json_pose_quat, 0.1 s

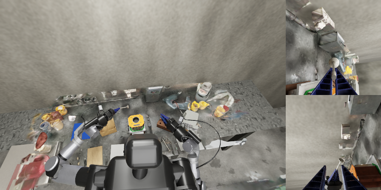R 409 -178 241, 85 52 -3, -4 1 -100, 30. L 501 159 229, 77 -59 -26, -2 -42 91, 7. Camera -106 -21 1155, 62 -2 -78, -5 -100 -1
{"right": {"position": [0.409, -0.178, 0.241], "rotation": [0.612, -0.621, 0.358, -0.334], "gripper": 0.030}, "left": {"position": [0.501, 0.159, 0.229], "rotation": [0.489, 0.762, 0.221, 0.362], "gripper": 0.007}}

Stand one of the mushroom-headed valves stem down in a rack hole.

{"right": {"position": [0.413, -0.157, 0.243], "rotation": [0.616, -0.620, 0.357, -0.329]}, "left": {"position": [0.492, 0.141, 0.234], "rotation": [0.517, 0.747, 0.226, 0.351], "gripper": 0.000}}
